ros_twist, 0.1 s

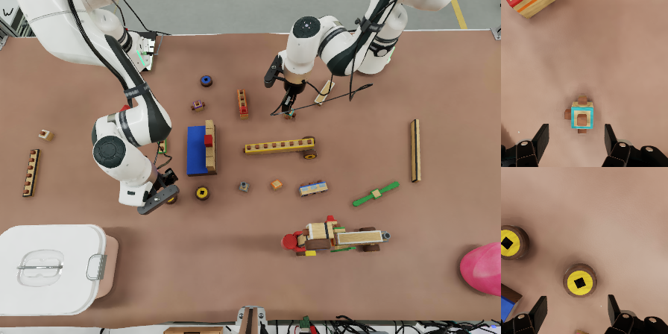R 596 -289 74, -1 -1 -100, 60 -80 0, 72. L 258 162 78, 1 0 -100, -90 43 -1, 65. Camera 830 28 933, -35 -2 -94, 0 100 -2

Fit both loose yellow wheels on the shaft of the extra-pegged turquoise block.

right_twist: {linear: {x: 0.001, y: 0.005, z: 0.001}, angular: {x: 0.00, y: 0.00, z: 0.00}}
right_gripper: {position: 0.072}
left_twist: {linear: {x: 0.000, y: 0.000, z: 0.000}, angular: {x: 0.00, y: 0.00, z: 0.00}}
left_gripper: {position: 0.065}
